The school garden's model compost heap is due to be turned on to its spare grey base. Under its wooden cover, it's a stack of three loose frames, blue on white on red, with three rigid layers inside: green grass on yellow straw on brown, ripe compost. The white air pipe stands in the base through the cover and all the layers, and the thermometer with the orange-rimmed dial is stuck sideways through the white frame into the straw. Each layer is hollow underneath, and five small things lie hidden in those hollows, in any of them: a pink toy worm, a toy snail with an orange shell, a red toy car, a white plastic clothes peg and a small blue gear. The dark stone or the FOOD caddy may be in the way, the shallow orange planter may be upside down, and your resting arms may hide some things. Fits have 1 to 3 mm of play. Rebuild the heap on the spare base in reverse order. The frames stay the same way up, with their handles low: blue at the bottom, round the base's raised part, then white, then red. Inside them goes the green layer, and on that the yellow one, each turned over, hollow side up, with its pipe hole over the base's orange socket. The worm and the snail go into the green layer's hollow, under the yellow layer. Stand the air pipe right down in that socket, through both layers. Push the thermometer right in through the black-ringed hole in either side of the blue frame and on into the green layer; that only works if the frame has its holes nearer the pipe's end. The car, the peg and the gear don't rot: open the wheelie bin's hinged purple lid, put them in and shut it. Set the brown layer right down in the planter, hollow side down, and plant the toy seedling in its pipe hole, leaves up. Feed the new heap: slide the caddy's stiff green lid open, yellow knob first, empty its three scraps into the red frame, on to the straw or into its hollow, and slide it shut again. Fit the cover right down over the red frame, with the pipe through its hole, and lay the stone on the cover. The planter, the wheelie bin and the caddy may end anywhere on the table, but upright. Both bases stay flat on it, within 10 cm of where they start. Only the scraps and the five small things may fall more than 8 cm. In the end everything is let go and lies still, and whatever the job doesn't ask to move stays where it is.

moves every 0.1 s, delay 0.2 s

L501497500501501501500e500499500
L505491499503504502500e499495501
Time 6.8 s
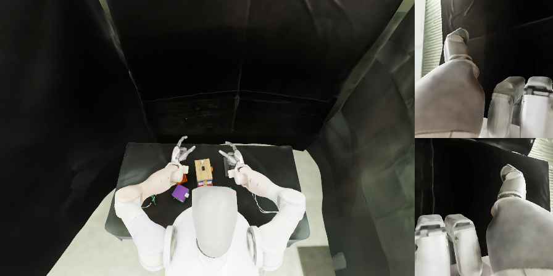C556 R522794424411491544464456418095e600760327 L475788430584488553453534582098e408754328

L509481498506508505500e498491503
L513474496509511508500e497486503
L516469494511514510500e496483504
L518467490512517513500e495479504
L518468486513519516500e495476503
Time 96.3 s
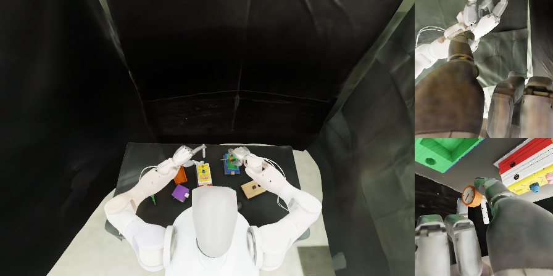C556 R536807412470593520513525404024e611753320 L494773404584538538511419558081e400757318

hold
R504502503e500500500
R514509512500501501490e498502501
R527516521500503501490e496504502
R539522526499503501490e495505503
R548525528500503501490e494505504
R554526525500503500490e493506504
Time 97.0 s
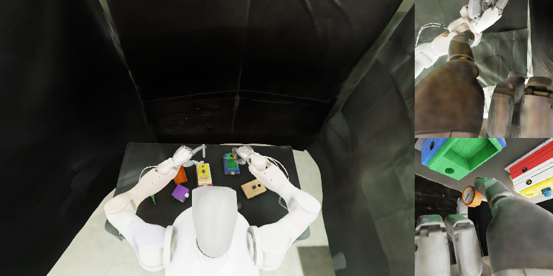C556 R547814419470593520510524404024e609755321 L494773404584538538511419558081e400757318

R554525518500503499490e493506504
R549521512500503499490e494505503
R539517507500502499490e495505502
R523510503e497503501
R507503501e499501501
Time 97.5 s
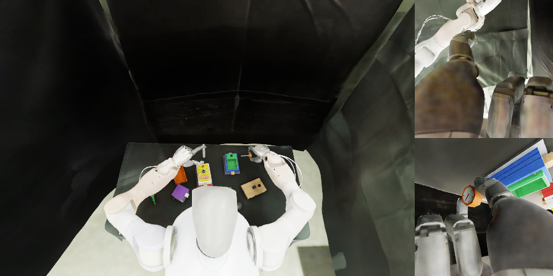C556 R574825427472593522505524403024e607757322 L494773404584538538511419558081e400757318

hold
hold
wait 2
R492508500e496504502
R477524498e488511505
R473528496e486513505
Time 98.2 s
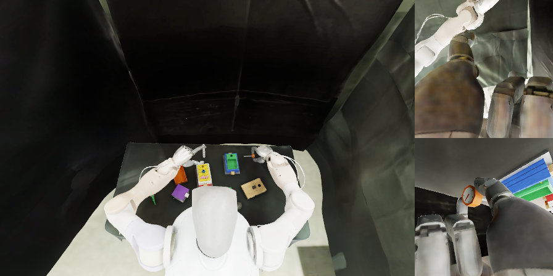C556 R575827428472593522505525403024e605758323 L494773404584538538511419558081e400757318

R486513498e493506502
R498502500
hold
hold
hold
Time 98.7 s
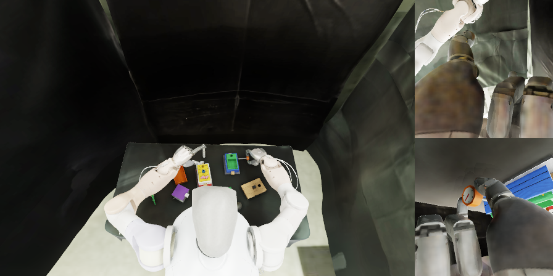C556 R568834427472593522505524403024e602762325 L494773404584538538511419558081e400757318

R499500500
R497500501500499501490
R496501500
R495500500
R495500500
R496500499
R497500499
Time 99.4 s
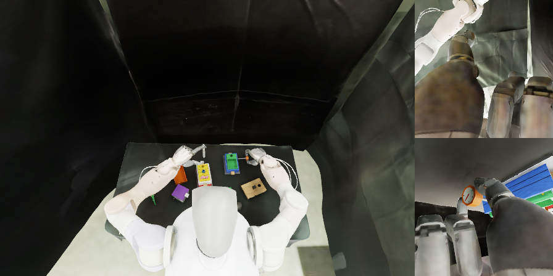C556 R567834427471593522506525403024e601762325 L494773404584538538511419558081e400757318

R497501500
R496501499
R496501499
R497501499
R497501499
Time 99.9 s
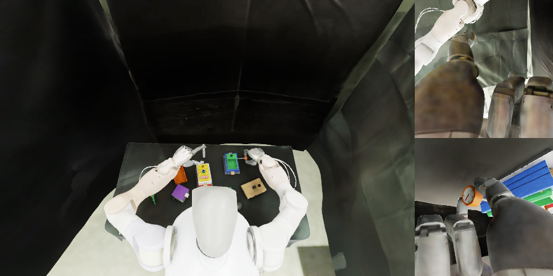C556 R564834427470593522506525403024e601762325 L494773404584538538511419558081e400757318

R496501499
R496501500
R498500500
hold
hold
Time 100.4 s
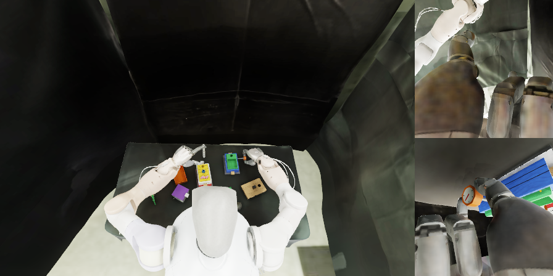C556 R563834427470593522506525403024e601762325 L494773404584538538511419558081e400757318

hold
R496501499
R493500499
R493500499
R493501499
R493501499
R493501499
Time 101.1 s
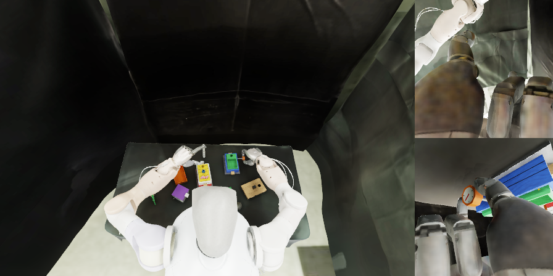C556 R560834427471593522506525403024e600762325 L494773404584538538511419558081e400757318

R495500499
R495500499
R495501499
R495501499
R496501499
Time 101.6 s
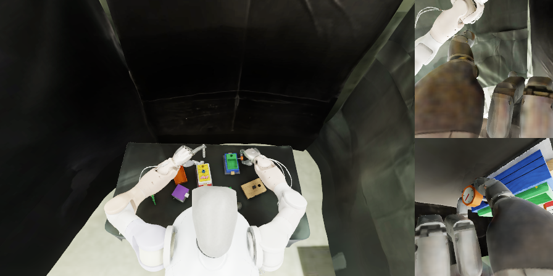C556 R557834427471593522506525403024e600762326 L494773404584538538511419558081e400757318

R496501499
R496500499
R496500499
R496501500
R496501500
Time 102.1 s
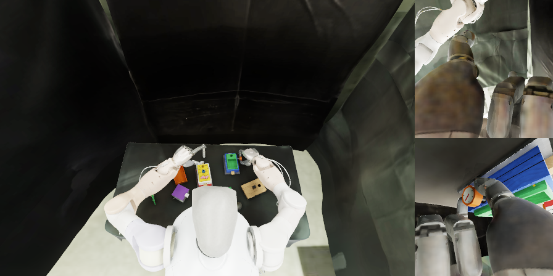C556 R556834427471593522506525403024e600763326 L494773404584538538511419558081e400757318

R496500499
R496500499
R496501499
R497501499
hold
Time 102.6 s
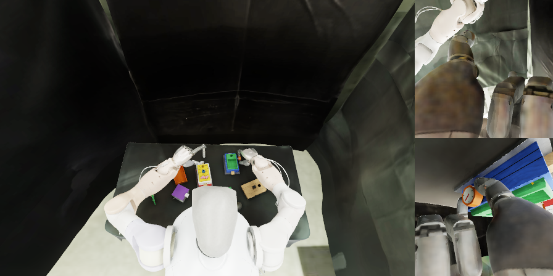C556 R554834427471593522506525403024e599763326 L494773404584538538511419558081e400757318

hold
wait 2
R500500500500500500514
R501500500500500500507
R502499500500500500511
R503499500500500500508
